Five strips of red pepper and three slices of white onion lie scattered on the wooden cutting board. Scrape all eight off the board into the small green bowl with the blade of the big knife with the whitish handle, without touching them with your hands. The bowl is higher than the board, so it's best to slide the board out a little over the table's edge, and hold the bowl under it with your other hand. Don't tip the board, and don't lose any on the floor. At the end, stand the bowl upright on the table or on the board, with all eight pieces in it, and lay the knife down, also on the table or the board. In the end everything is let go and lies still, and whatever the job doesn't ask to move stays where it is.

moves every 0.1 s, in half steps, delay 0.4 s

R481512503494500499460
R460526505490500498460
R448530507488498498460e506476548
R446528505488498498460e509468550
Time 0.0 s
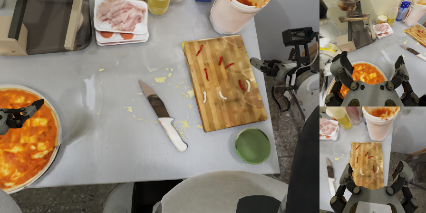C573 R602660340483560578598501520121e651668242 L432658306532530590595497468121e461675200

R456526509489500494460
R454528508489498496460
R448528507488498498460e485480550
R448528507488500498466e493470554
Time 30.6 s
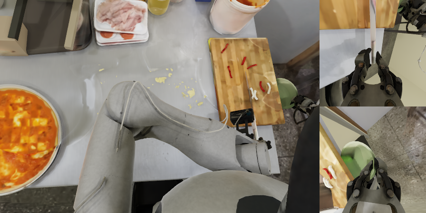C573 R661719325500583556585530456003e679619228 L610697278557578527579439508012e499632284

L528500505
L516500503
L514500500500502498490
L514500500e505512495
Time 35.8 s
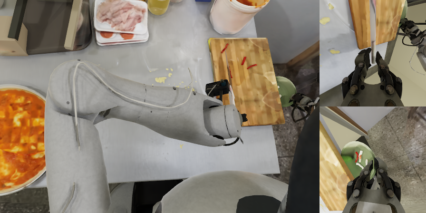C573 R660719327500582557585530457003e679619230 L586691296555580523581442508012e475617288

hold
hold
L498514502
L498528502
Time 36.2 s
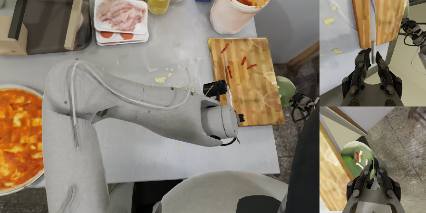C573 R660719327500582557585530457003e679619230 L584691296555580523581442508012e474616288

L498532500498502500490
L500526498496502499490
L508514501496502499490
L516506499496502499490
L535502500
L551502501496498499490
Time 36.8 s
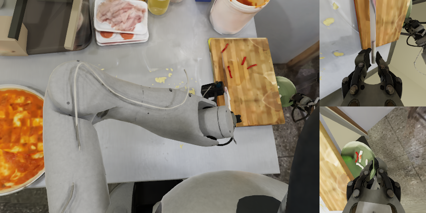C573 R660719327500582557585530457003e679619230 L584696297556580522581441507012e475618288

L557500502
L556500504498496500490e547528498
L556500504e547528496
L559500502498496498490
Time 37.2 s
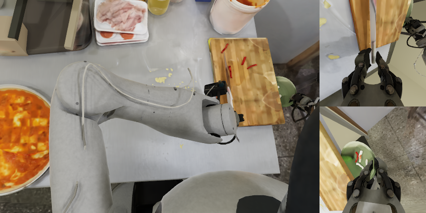C573 R660719327500582557585530457003e679619230 L590697297556580521580441508012e479619288

L556500506
L556502506498496498490
L516478501498498498490
L475454494498502500490
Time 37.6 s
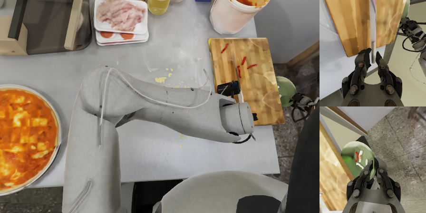C573 R660719327500582557585530457003e679619230 L601697298556580521580441510012e488623288

L455452504502506502490
L454462510502508502490
L452478520501514504490
L450486530503518505490
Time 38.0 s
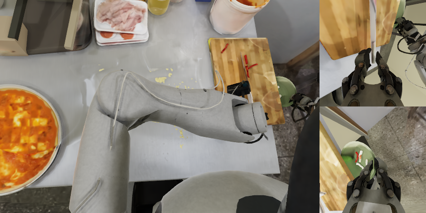C573 R660719327500582557585530457003e679619230 L605693298557580520580441511012e492622288

L449496538503518505490
L451498538503518505490
L450498540503518507490e476454498
L450498542503518507490e478458496
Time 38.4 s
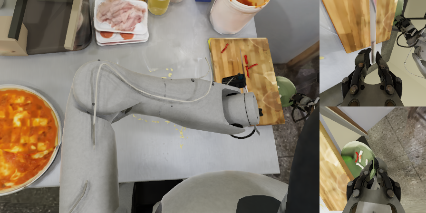C573 R660719327500582557585530457003e679619230 L595688301557581515582442503012e483615289

L448498544505520505490
L448500542505518505490
L448500540503518507490
L450498540503518507490
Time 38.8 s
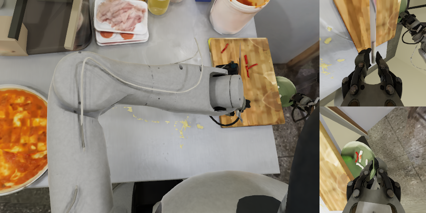C573 R660719327500582557585530457003e679619230 L586688306556583507583445489012e477607289

L450498544503518507490
L450498542503518505490
L450498542503518505490
L450498540503518507490
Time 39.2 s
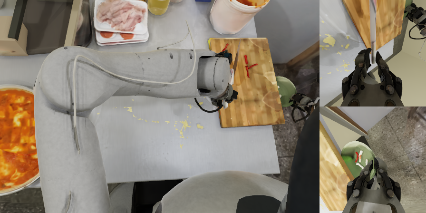C573 R660719327500582557585530457003e679619230 L577688313554584500582448476012e474602288

L450498540503518507490e494504499
L452498540503520505490e494510501
L455498537502518502490
L455500537501518504490
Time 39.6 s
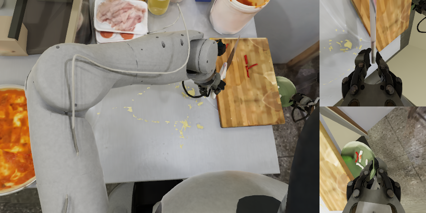C573 R660719327500582557585530457003e679619230 L567687320550586493579451463012e473600287

L470502523501510504490
L476502522501508504490
L475502518500512502490
L474502524502510502490
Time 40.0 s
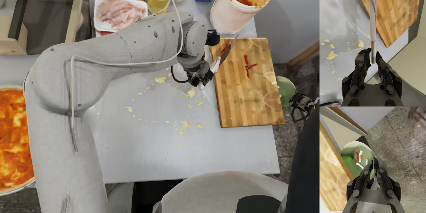C573 R660719327500582557585530457003e679619230 L557687327546588487574454450012e473600287

L483504513
L492508511500502502490
L494512509500504502490
L494514511
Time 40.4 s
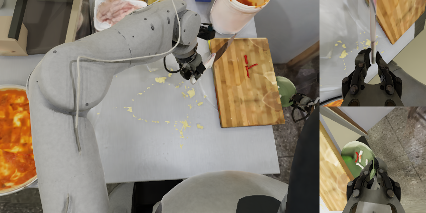C573 R660719327500582557585530457003e679619230 L552687331543589485571457444012e474601288

L494512509
L495510507
L497510508500502500490
L497510508
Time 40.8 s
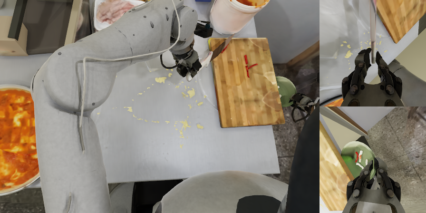C573 R660719327500582557585530457003e679619230 L550688333542590484570457442012e475602288

L497508506
L500504502
hold
hold
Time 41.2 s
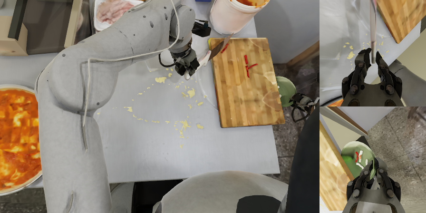C573 R660719327500582557585530457003e679619230 L549690335541590484569458441012e476603288

hold
hold
hold
hold
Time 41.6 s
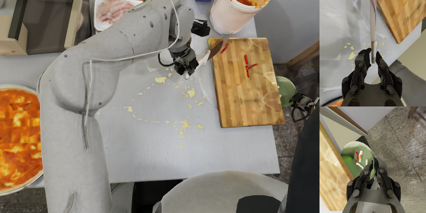C573 R660719327500582557585530457003e679619232 L549690335541590484569458442012e477605288

hold
R500500524 L505508497496496497490
R498500546 L511516494493490493490
R493498564 L516520493493486493490
R491498565500500500498 L516518493493484493490
R493498541 L509518493495492495490
R493496519 L503520496496500499490
R497498504 L507510497496502501490
L512504492
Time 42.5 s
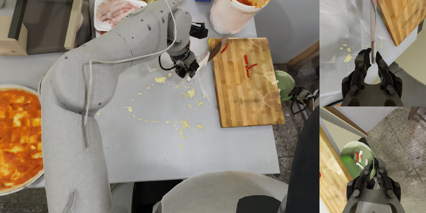C573 R661720336500583556585530456003e678620237 L552694334547587484572452450012e477607289

L528502480494500497490
L542502471493500495490
L551502464493500495490
L551502464495500495490
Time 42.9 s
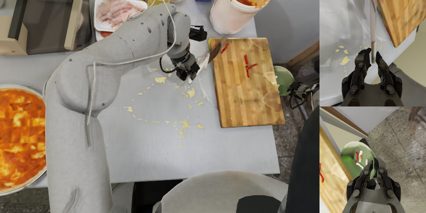C573 R660720338500583556585530456003e677621241 L553696333547586481572451451012e478610289

L551500464495500493490e506518501
L551500466495500493490e506522499
L551500466493498493490
L551500466495498493490
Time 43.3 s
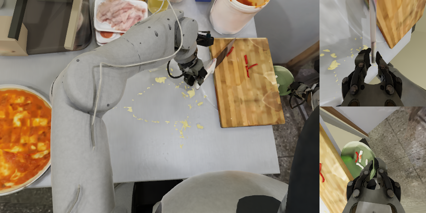C573 R660719338500583556585530456003e677620241 L562697327550584478570446453012e480611289

L551500466495498495490
L551500466495496495490
L551500464497492495490
L549500464498490498490
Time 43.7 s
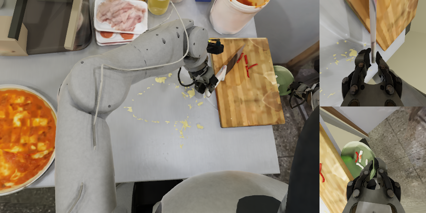C573 R660719338500583556585530456003e677620241 L571697320553581476568442456012e482614289

L551498462498490498490
L551498464496490497490e507520497
L551498466496490497490e509524497
L555498467497490495490
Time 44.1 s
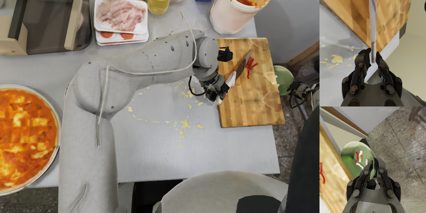C573 R660719338500583556585530456003e677620241 L581697314556579477570439461012e484616289

L535496476499494496490
L530498481498496498490
L531498487500492498490
L533498484498492498490
